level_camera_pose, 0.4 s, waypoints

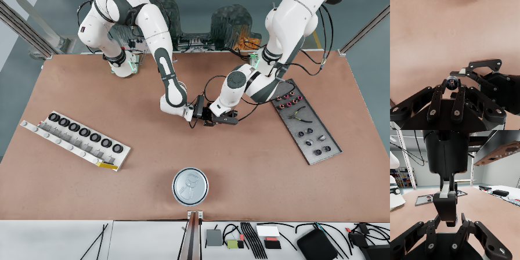R 139 805 361, 96 23 -15, -16 1 -99, 61. L 144 807 359, 0 100 0, -99 0 16, 36. Camera 943, -2 94 33, 100 2 0
R535701340596523485484501401061 L536702340500600500401500516036

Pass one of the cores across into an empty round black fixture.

R535701340596523484484500401003 L536702340500600500401500516000
